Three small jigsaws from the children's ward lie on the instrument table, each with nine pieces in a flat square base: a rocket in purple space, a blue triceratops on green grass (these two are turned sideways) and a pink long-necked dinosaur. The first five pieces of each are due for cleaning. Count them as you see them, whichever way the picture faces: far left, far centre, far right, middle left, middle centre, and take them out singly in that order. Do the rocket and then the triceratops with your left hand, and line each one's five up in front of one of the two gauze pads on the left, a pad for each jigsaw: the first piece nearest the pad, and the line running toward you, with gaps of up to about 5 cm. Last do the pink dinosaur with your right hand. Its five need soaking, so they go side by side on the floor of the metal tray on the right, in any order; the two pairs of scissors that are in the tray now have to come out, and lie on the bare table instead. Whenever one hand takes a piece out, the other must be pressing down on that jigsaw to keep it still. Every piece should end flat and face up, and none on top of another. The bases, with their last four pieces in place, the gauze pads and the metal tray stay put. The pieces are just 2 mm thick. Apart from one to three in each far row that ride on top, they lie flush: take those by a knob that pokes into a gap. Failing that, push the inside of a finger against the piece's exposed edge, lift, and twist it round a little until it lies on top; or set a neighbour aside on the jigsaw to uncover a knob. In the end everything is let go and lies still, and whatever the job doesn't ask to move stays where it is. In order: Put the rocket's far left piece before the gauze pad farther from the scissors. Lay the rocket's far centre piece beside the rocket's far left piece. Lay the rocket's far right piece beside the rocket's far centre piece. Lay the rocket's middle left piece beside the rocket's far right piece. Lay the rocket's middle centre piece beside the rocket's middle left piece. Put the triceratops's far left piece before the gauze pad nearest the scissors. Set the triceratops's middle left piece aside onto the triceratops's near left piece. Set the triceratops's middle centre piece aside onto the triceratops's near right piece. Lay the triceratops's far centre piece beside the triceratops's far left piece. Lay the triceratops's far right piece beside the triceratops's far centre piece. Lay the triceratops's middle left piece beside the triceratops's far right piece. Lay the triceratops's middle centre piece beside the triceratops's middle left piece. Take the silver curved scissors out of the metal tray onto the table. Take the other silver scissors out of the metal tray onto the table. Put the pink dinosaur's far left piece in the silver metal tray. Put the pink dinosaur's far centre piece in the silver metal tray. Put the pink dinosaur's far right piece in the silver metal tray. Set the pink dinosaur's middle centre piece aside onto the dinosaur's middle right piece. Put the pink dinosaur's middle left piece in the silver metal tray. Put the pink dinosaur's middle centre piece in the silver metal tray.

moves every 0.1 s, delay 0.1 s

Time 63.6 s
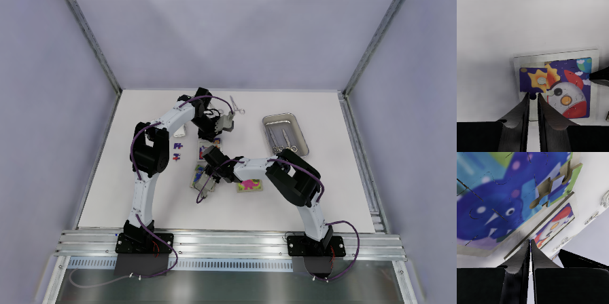C558 R483734382459578548429440537000 L485724403551586501491506401007

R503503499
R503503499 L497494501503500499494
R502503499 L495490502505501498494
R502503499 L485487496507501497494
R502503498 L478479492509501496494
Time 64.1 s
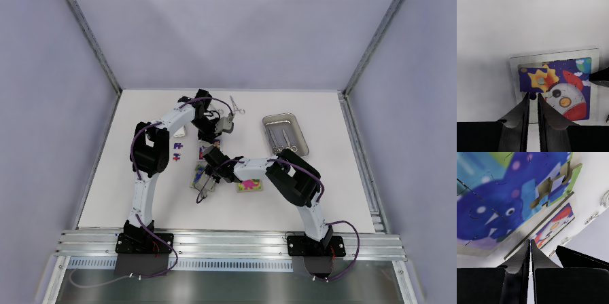C558 R483734382459578548429440537000 L485728401550587499489505401007

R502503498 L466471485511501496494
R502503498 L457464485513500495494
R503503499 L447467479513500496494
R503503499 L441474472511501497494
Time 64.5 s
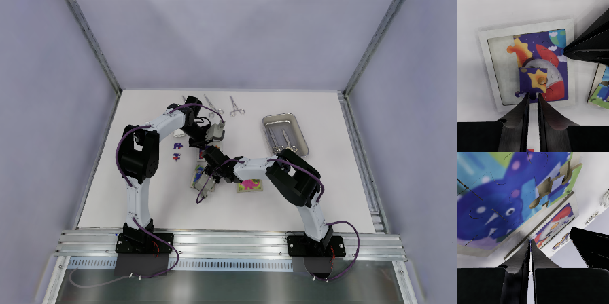C558 R483734382459578548429440537000 L474725394551586501489508401007

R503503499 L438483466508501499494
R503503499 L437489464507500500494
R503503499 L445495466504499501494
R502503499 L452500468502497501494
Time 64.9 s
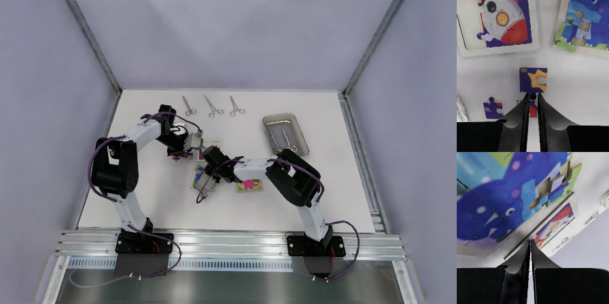C558 R483734382459578548429440537000 L452724381550586506492512401007

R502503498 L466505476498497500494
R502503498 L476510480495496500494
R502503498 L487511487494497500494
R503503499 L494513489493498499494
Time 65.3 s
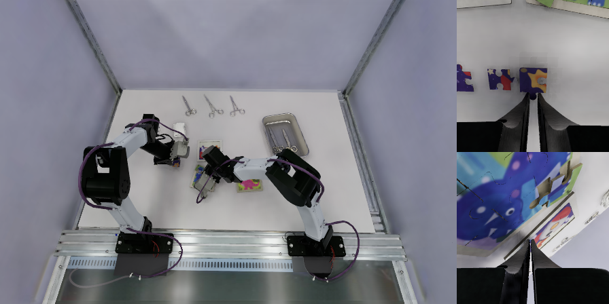C558 R483734382459578548429440537000 L443727375549587506496510401007

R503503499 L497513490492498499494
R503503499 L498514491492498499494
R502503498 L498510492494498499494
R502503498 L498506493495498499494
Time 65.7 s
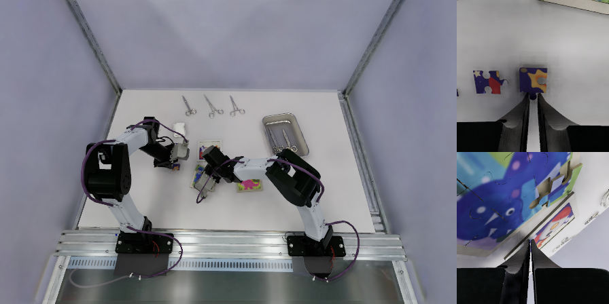C558 R483734382459578548429440537000 L442731374549587501496504400007

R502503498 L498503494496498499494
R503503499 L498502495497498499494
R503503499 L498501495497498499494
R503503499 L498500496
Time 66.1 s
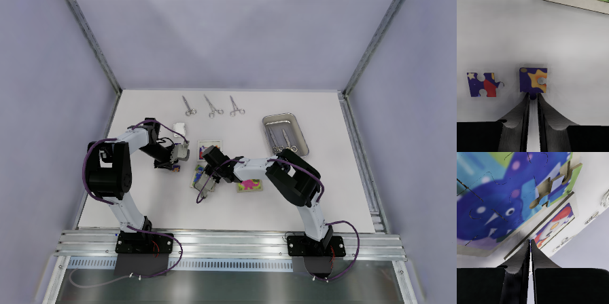C558 R483734382459578548429440537000 L442732373549587500496503400007

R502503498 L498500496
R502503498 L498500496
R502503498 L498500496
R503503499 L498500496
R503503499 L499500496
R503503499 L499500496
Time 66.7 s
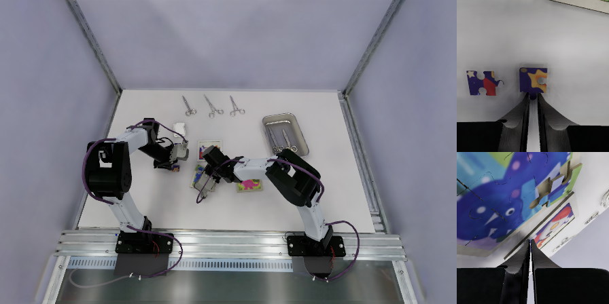C558 R483734382459578548429440537000 L442732373550587500497502400007

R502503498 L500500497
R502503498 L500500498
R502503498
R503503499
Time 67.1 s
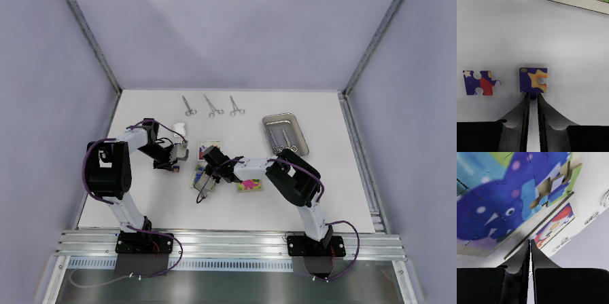C558 R483734382459578548429440537000 L442732373550587499497501400007

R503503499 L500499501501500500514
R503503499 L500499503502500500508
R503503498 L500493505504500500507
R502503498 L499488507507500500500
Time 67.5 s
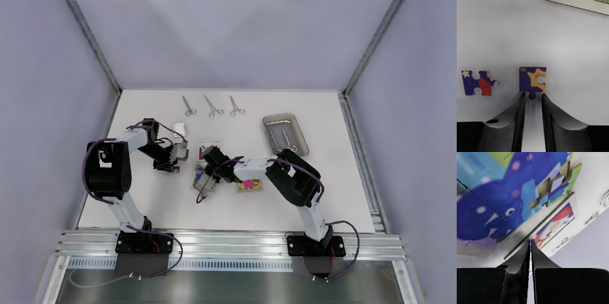C558 R483734382459578548429440537000 L442732372550587499497500400016

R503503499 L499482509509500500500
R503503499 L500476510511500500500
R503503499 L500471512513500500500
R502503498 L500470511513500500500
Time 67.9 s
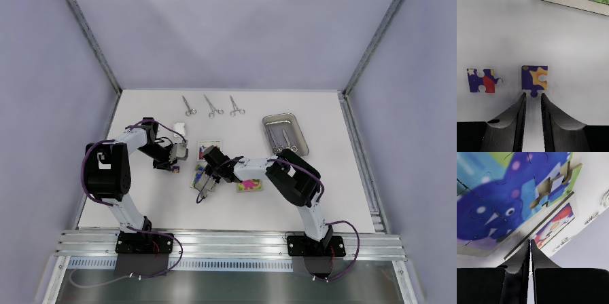C558 R483734382459578548429440537000 L442729373550587502498504400015

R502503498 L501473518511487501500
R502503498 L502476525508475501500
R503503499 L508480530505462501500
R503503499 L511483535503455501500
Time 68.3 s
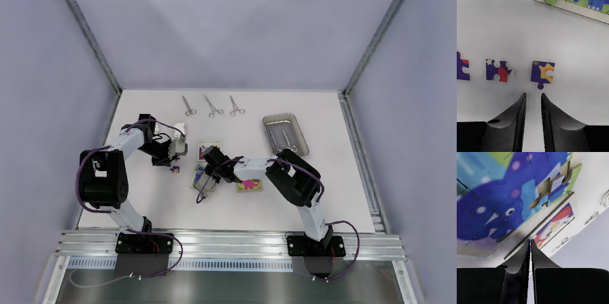C558 R483734382459578548429440537000 L442723376549586512510508401015

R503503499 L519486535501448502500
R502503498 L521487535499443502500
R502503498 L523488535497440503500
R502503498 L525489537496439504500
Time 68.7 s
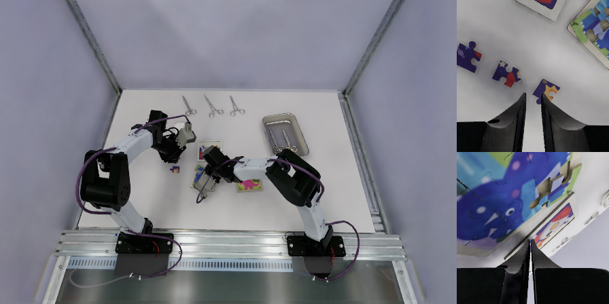C558 R483734382459578548429440537000 L449723380536590524556500417015

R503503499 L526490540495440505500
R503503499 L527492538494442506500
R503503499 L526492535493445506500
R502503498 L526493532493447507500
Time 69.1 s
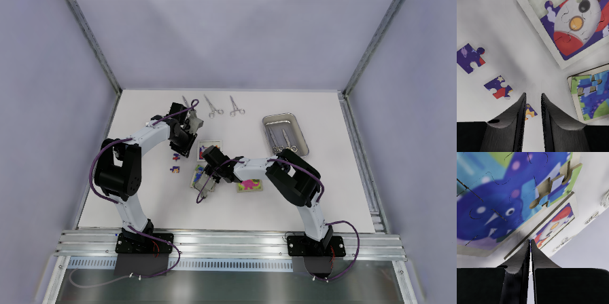C558 R483734382459578548429440537000 L458724387519594527586497449015

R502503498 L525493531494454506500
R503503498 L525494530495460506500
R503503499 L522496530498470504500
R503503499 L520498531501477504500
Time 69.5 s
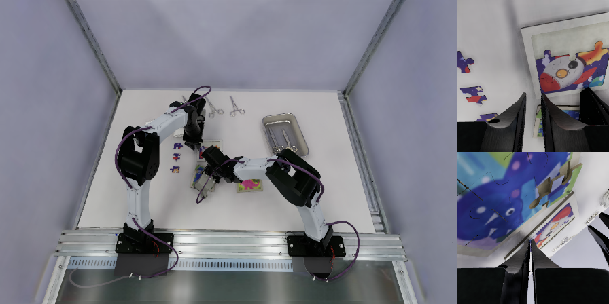C558 R483734382459578548429440537000 L468725397504598520600497492015

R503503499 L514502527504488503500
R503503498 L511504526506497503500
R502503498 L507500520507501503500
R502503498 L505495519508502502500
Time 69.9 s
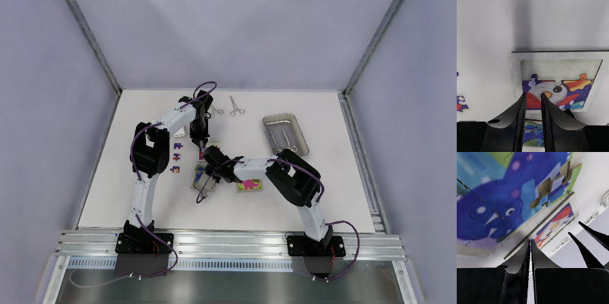C558 R483734382459578548429440537000 L471728400502599517600498501015

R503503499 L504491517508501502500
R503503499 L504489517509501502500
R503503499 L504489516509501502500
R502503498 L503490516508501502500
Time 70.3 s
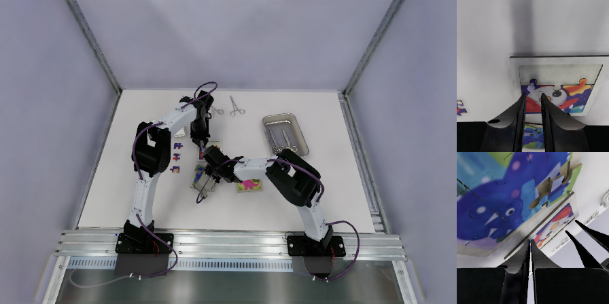C558 R483734382459578548429440537000 L472729401501599517600499501015

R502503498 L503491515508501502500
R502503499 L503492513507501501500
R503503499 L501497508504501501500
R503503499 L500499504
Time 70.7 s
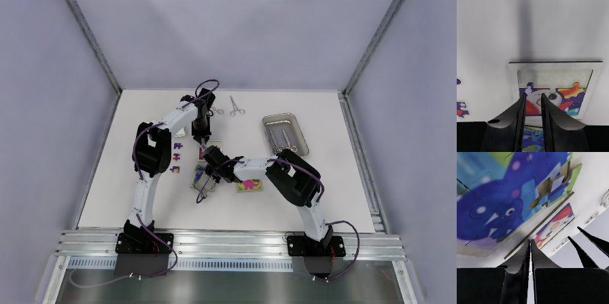C558 R483734382459578548429440537000 L473727404500597522600500500015

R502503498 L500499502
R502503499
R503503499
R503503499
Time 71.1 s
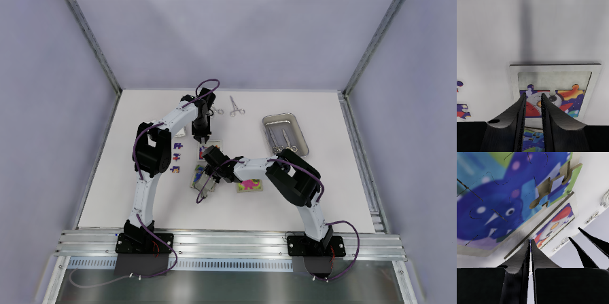C558 R483734382459578548429440537000 L473727405499597524600501500015

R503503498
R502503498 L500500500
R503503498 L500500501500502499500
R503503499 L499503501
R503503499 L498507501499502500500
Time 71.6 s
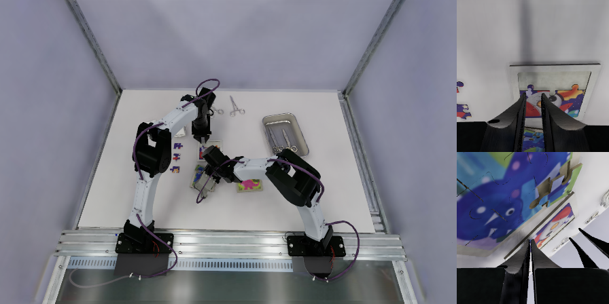C558 R483734382459578548429440537000 L473726405500597524600501498015

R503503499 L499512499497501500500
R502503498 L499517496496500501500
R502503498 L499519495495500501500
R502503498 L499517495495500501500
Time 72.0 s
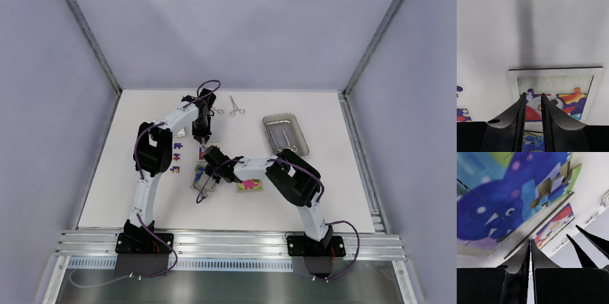C558 R483734382459578548429440537000 L473729405499597523600502497015

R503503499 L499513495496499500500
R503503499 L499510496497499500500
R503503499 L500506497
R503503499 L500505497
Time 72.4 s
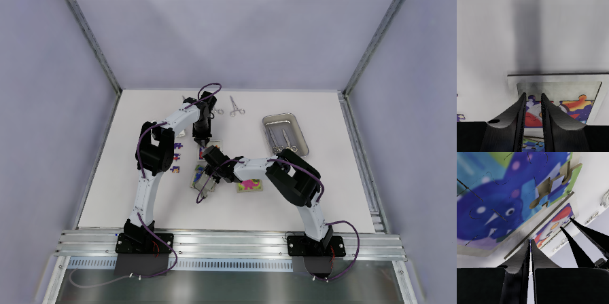C558 R483734382459578548429440537000 L472732405498598521600503497015

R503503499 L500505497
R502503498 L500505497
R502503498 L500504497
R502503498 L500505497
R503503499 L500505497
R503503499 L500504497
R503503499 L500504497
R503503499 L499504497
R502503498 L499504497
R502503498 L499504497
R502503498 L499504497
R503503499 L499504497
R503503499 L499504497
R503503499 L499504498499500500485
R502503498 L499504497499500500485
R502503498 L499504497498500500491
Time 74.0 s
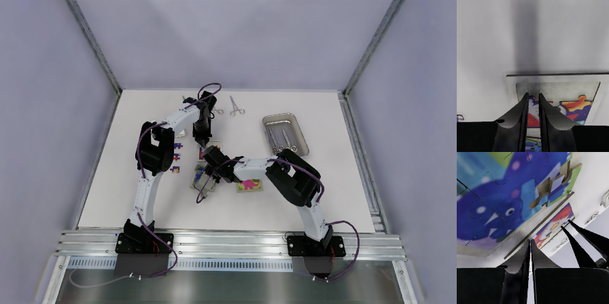C558 R483734382459578548429440537000 L472732405498598521600502498007

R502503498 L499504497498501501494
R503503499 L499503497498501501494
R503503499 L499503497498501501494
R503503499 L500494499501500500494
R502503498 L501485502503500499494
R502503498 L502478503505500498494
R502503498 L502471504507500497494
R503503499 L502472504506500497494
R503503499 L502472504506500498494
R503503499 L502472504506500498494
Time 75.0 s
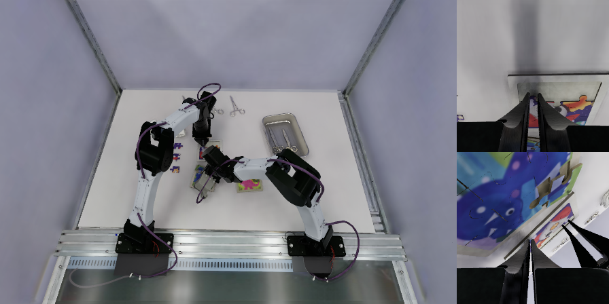C558 R483734382459578548429440537000 L472732405499598521600502498007

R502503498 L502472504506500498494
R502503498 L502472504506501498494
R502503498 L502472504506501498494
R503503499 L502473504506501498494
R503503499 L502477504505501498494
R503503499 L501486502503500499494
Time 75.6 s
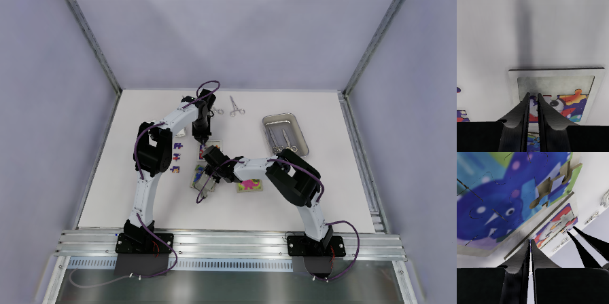C558 R483734382459578548429440537000 L473726406501597526600500498007

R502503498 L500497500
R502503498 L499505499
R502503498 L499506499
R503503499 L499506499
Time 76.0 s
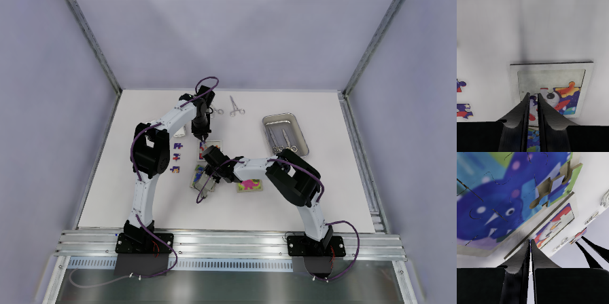C558 R483734382459578548429440537000 L473724406502596527600499498007

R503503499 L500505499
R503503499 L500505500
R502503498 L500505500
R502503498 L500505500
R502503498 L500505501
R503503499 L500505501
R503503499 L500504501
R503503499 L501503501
